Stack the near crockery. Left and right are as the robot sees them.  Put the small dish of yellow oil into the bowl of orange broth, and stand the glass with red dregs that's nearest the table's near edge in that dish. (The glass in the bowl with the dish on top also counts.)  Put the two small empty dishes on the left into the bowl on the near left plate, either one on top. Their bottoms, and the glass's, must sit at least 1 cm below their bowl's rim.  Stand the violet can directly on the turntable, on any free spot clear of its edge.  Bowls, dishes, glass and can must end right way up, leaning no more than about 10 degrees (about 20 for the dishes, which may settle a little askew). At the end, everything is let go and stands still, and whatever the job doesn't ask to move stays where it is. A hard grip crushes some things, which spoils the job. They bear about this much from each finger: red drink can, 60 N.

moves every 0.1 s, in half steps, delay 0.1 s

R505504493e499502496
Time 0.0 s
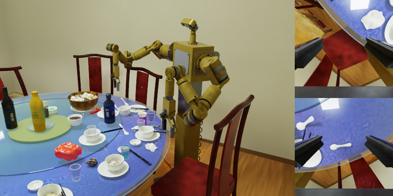C520 R433687810499600500466500594092e457635856 L532685593500600499464501593091e570638568

R517512483501496496500e502506484
R534524459503488492500e502514465
R553534436503482491500e504520446
R572538417503476491500e509522429
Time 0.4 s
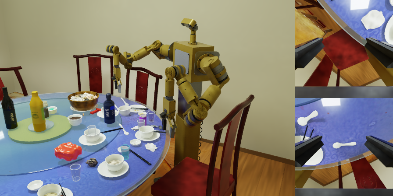C520 R438690804502600501460500592092e458636851 L532685593500600499464501593091e570638568

R588540404505470491500e511524415
R601538396506464494500e517520400
R611532393508460496500e522514391
R616528395509456499500e528508385
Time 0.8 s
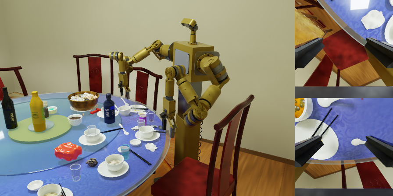C520 R457699785507600506440499580092e461640833 L532685593500600499464501593091e570638568

R617520399509452505500e534500381
R614514407507448511500e542492381
R607506415505448515500e548486383
R597502424506450519500e552478389
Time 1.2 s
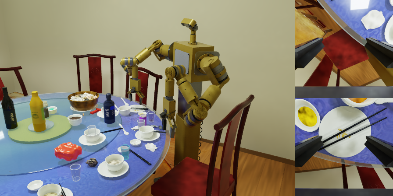C520 R481703766499599514416491554092e468640810 L532685593500600499464501593091e570638568

R586496433502450524500e554472396
R571492438499452527500e556468408
R558490444499458527500e555466418
R547486451499462527500e553466428
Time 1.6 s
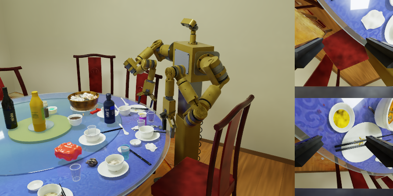C520 R497703753477597511406475522092e478635790 L532685593500600499464501593091e570638568

R534484457496468524500e549470441
R525486465495474520500e539474457
R516490474496482516500e530480468
R508492484499490510500e519488481
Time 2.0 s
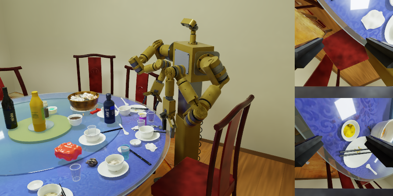C520 R504701745461592503408461502092e487629779 L532685593500600499464501593091e570638568

R502496494e509496493
hold
hold
hold
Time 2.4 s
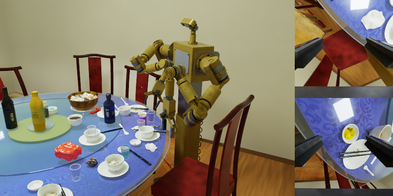C520 R505700743458591501409458500092e489628777 L532685593500600499464501593091e570638568

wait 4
R496510501500500500477
R492520499500500500477
R489524500500500500461
R489524502500500500477
R489524502500500500464
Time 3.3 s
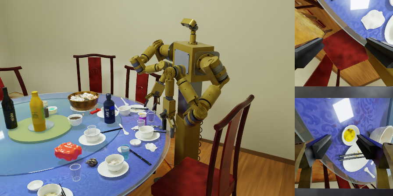C520 R503703742458591500409458500052e488629778 L532685593500600499464501593091e570638568

R489524502500500500478
R490524503500500500487
R490524503
R489524502
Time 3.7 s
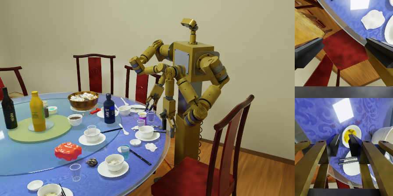C520 R501708742458591499409458500022e487632780 L532685593500600499464501593091e570638568

R489522502
R486520503500502500492
R484518503500502500492
R489516502500500500492
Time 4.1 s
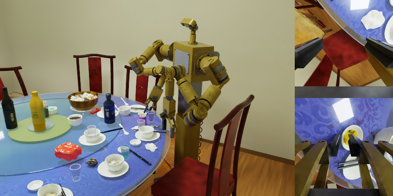C520 R499712743458591500409458501018e485633782 L532685593500600499464501593091e570638568

R493512502
R499508502502500501486
R504504501502500501487
R504502499500500500495
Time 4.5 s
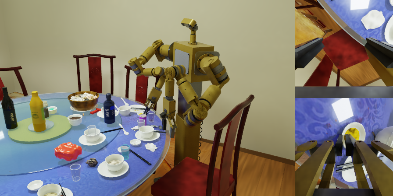C520 R497714743457591500410457501006e485634784 L532685593500600499464501593091e570638568

R505500498498498499495
R504492499500500500495
R502484501
R503480499
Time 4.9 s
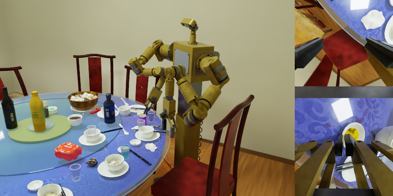C520 R497714743457590501410457501005e485634783 L532685593500600499464501593091e570638568

R501478498
R499458497
R496440499e495476490
R477426498e480464495
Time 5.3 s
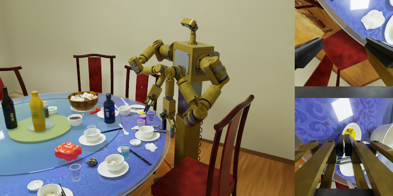C520 R497707744457590501410457501003e484631782 L532685593500600499464501593091e570638568

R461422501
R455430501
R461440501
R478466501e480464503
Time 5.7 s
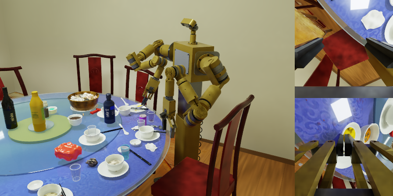C520 R492694744458591501409458500003e480624781 L532685593500600499464501593091e570638568

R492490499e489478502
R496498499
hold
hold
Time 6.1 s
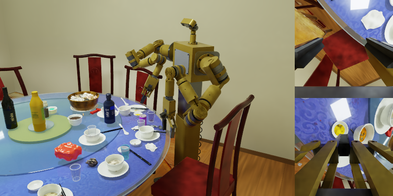C520 R490690744458591500409458501000e479620782 L532685593500600499464501593091e570638568

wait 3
R511534493501500504500e517522493
R531592484500500511500e553564483
R542602483502496511500e564572482
R533556497502496505500e538540490
R515516501
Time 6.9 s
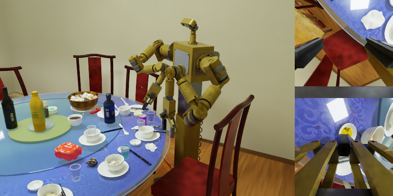C520 R493703742452587501413452501000e485628780 L532685593500600499464501593091e570638568

hold
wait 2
R500500500500500500523
R498504499500500500523
R498504499501500498519
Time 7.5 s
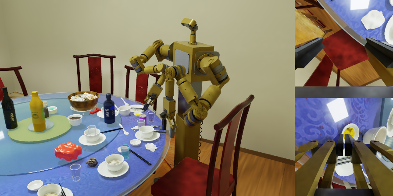C520 R494705741451587500413451500011e486629779 L532685593500600499464501593091e570638568

R497504501
R497506501
R498506499
R498504499
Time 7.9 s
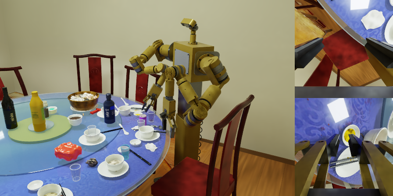C520 R495706741452588500412452500022e486630779 L532685593500600499464501593091e570638568

R497504501
R497506501
R497506501
R497504501
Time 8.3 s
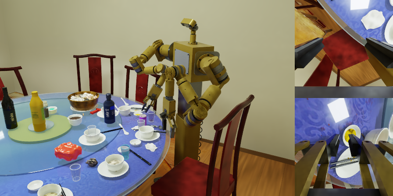C520 R495707741452588500412452500022e486630780 L532685593500600499464501593091e570638568

R497504501
R497504501
R497504501
R496506501
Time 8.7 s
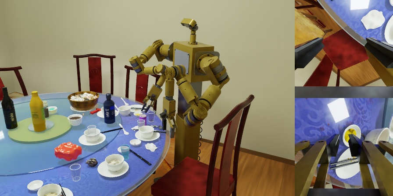C520 R494707741452588500412452500022e486630780 L532685593500600499464501593091e570638568

R497504501
R497502501
R498504499
R497506501
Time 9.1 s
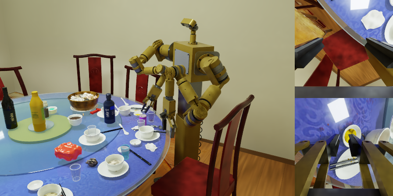C520 R494708741452588500412452500022e486630780 L532685593500600499464501593091e570638568

R497506501
R497504501
R497504501
R497504501e502514505
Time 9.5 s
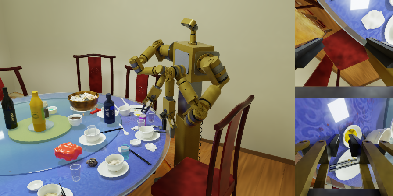C520 R493709741452588500412452500022e486631781 L532685593500600499464501593091e570638568

R497504501e504514506
R499508502
R497506501
R497504501
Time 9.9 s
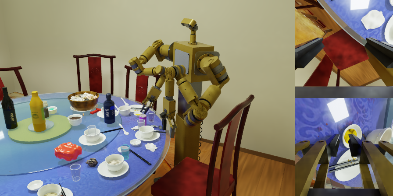C520 R493710741452588500412452500022e486633782 L532685593500600499464501593091e570638568

R497504501
R496504501
R496506501
R497506501
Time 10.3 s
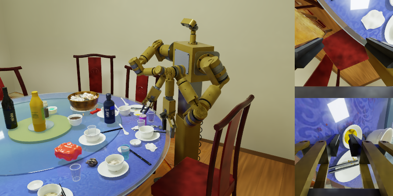C520 R492711741452588500412452500022e485633782 L532685593500600499464501593091e570638568

R497504501
R497502501500500500492
R497504501500500500492
R496504501500500500494e502512505
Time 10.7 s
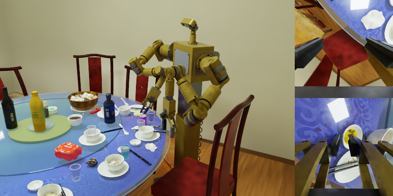C520 R492711741452588500412452500017e485634783 L532685593500600499464501593091e570638568

R496504501e504514506
R497506501
R497504501
R496502501
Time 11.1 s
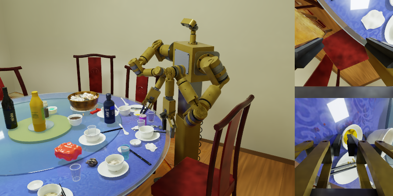C520 R491712741452588500412452500014e485635784 L532685593500600499464501593091e570638568

R496504501
R497504501
R497504501
R497504501
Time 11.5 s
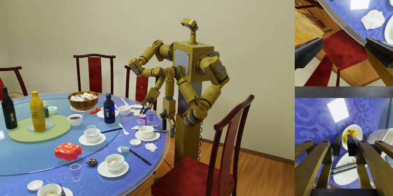C520 R490713741452588500412452500014e485635784 L532685593500600499464501593091e570638568

R497506501
R497504501
R497502501
R497504501e505512504
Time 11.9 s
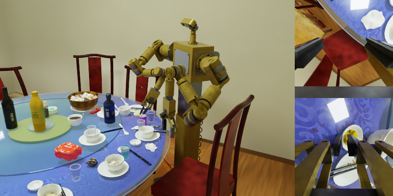C520 R490714741452588500412452500014e485636784 L532685593500600499464501593091e570638568

Re507514505
R501506503
R500504500
hold
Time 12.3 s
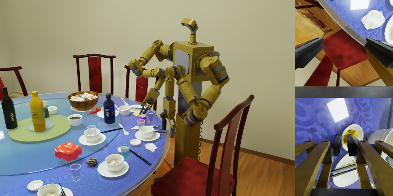C520 R489714741452588500412452500014e485638785 L532685593500600499464501593091e570638568

R497502501
R497504501
R497504501
R498504499
R498504499
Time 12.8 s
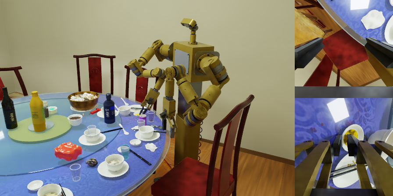C520 R489715741452588500412452500014e485638785 L532685593500600499464501593091e570638568

R498504499
R500500500
hold
hold
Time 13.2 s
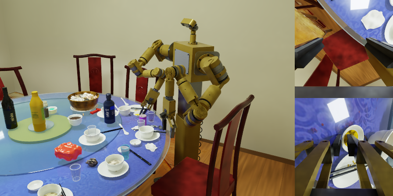C520 R489715741452588500412452500014e485638786 L532685593500600499464501593091e570638568

R500498500
R500496500
hold
R504500501500500500486
R506500502499500502486
R504500501499498502494
hold
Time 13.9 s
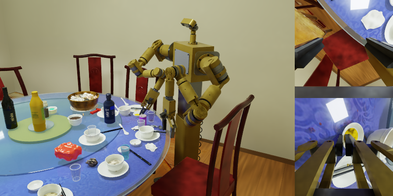C520 R489715741451587500413451501005e485638785 L532685593500600499464501593091e570638568

R500498489
R497496480
R499488485
R501480492
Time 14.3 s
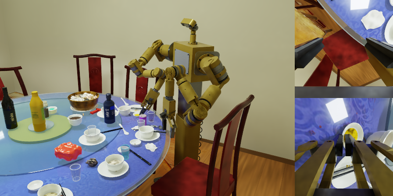C520 R488714740451587500413451500005e486637785 L532685593500600499464501593091e570638568

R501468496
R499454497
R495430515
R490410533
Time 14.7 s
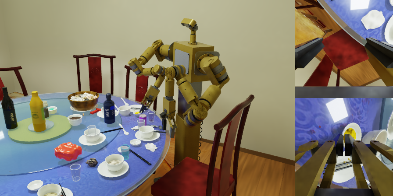C520 R489709740451587501413451500003e485634783 L532685593500600499464501593091e570638568

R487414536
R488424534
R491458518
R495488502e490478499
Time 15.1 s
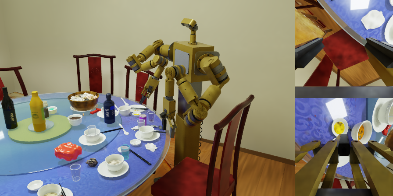C520 R488691747451587500413451499000e481627782 L532685593500600499464501593091e570638568

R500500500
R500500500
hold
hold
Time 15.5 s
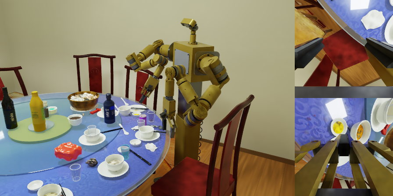C520 R488690747451587500413451500000e480625783 L532685593500600499464501593091e570638568

hold
R510530491500490500500e501510504
R530586477500472500500e504528512
R535598481503468499500e506532513
R518554496503484499500e504518508
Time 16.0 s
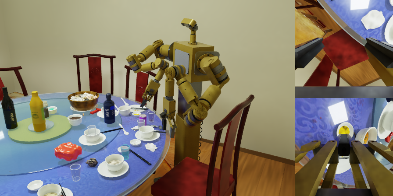C520 R491701744452587493413451489000e480628784 L532685593500600499464501593091e570638568

R506514502
hold
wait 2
R494506498500500500523
R490512499501500503523
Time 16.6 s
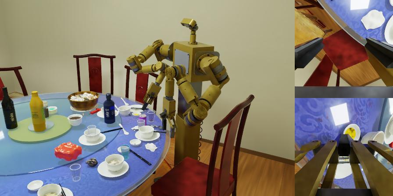C520 R493705744453588492414452485002e480630785 L532685593500600499464501593091e570638568

R487514500501500503519
R490516499
R494510500
R493508502
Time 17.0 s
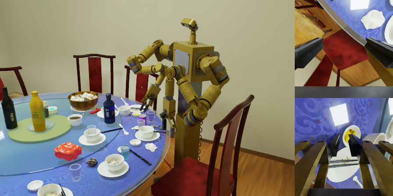C520 R491708743452587492414451485022e480631785 L532685593500600499464501593091e570638568

R494510500
R494512500
R496506501
R496506501
